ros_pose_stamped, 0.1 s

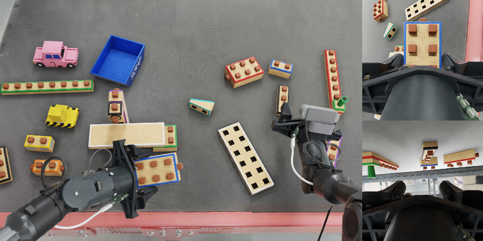R 407 -349 92, 93 -13 -34, 16 98 7, 60. L 253 37 100, 43 -61 -67, -89 -15 -43, 63. Camera -6 -4 840, 46 -5 -88, -4 -100 3
right_pose: {position: {x: 0.4072, y: -0.3493, z: 0.0923}, orientation: {x: 0.087, y: 0.814, z: -0.017, w: 0.575}}
right_gripper: {position: 0.0597}
left_pose: {position: {x: 0.2526, y: 0.0369, z: 0.1002}, orientation: {x: 0.644, y: -0.647, z: 0.402, w: 0.071}}
left_gripper: {position: 0.0633}

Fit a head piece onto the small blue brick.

right_pose: {position: {x: 0.4124, y: -0.3354, z: 0.0670}, orientation: {x: 0.092, y: 0.821, z: -0.041, w: 0.562}}
right_gripper: {position: 0.0616}
left_pose: {position: {x: 0.2526, y: 0.0369, z: 0.1000}, orientation: {x: 0.644, y: -0.647, z: 0.402, w: 0.071}}
left_gripper: {position: 0.0224}
